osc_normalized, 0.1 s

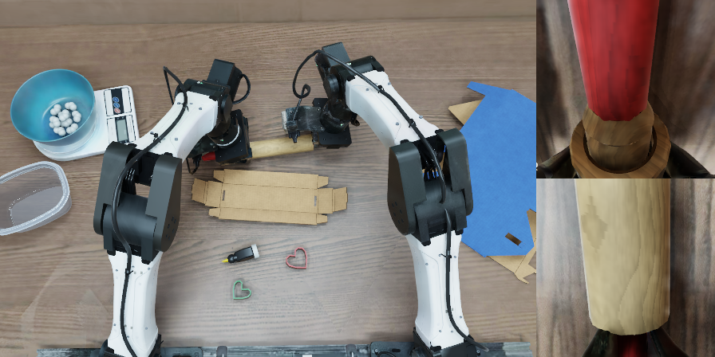R 443 -84 24, -3 22 -98, 100 7 -1, 16. L 424 75 15, 1 -29 -96, 99 11 -2, 36. Camera 26 22 900, 36 0 -93, -2 -100 -1

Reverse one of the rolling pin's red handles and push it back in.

[-0.002, -0.003, 0.002, 0.000, 0.000, 0.000, 0.90, 0.002, 0.000, 0.003, 0.000, 0.000, 0.000, 0.44]
